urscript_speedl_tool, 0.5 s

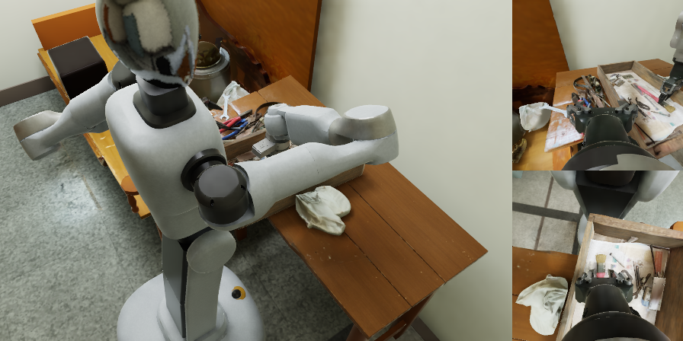R 38 1096 841, -13 99 -11, -66 0 75, 41. L -108 1006 1108, 79 58 21, 27 -1 -96, 102. Camera 1130, 0 76 65, 100 0 0

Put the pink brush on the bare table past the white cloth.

speedl(in_tool([-0.005, 0.000, 0.022, 0.00, 0.00, 0.00]), a=5) # right
rq_move(154) # right
speedl(in_tool([0.000, 0.000, 0.000, 0.00, 0.00, 0.00]), a=5) # left
rq_move(0) # left
